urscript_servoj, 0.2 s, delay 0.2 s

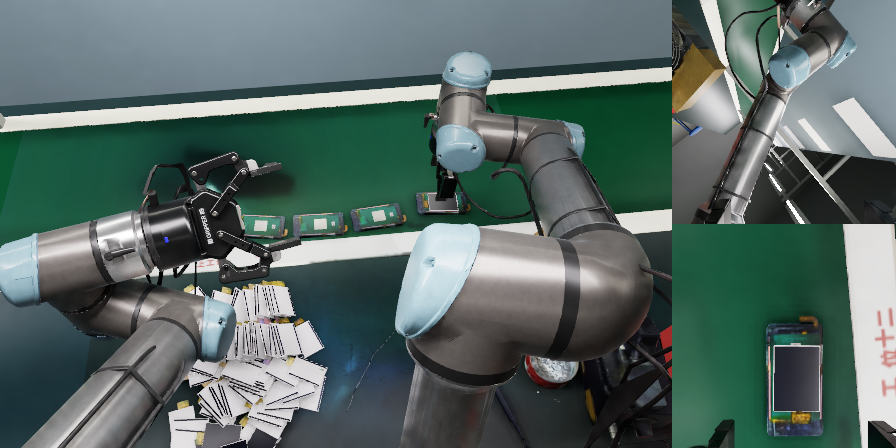R joints 75 -55 81 -116 -90 -100, 704 -306 89, 0 0 -100, -100 9 0, 88. L joints 70 -87 123 -215 -148 41, 422 -5 472, 21 -98 0, 75 16 64, 88. Camera 63 -22 1000, 52 -5 -85, -10 -99 0
servoj([1.3034, -0.9682, 1.4178, -2.0204, -1.5740, -1.7432]) # right
rq_move(0) # right
servoj([1.2153, -1.5248, 2.1386, -3.7484, -2.5802, 0.7104]) # left
rq_move(0) # left

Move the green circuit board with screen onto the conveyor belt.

servoj([1.3221, -1.0008, 1.3838, -1.9574, -1.5742, -1.7250]) # right
rq_move(1) # left
